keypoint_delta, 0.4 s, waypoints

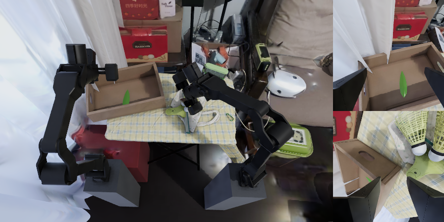R 54 753 518, -41 81 41, 44 57 -69, 38. L -276 608 542, 2 64 76, 100 -2 -1, 85. Camera 887, -1 87 50, 100 1 0

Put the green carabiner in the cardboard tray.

R573510495573541494520513456 L500500500501500500501500500
